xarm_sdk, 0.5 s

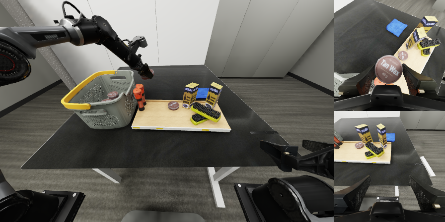R 90 -338 202, 78 -3 -63, -2 -100 1, 106. L 473 58 243, 33 -55 -77, -84 -55 3, 72. Camera -22 -24 439, 73 -2 -68, -4 -100 -1
right.set_servo_cartesian([89.8, -337.9, 201.7, 179.0, -51.0, -0.6])
right.set_gripper_position(845)
left.set_servo_cartesian([473.2, 57.8, 243.0, 177.6, -39.6, -55.2])
left.set_gripper_position(570)

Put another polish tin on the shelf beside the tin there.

right.set_servo_cartesian([89.9, -338.1, 201.8, 178.9, -51.0, -0.6])
left.set_servo_cartesian([447.7, -8.7, 147.6, 179.2, -30.0, -57.5])
left.set_gripper_position(248)
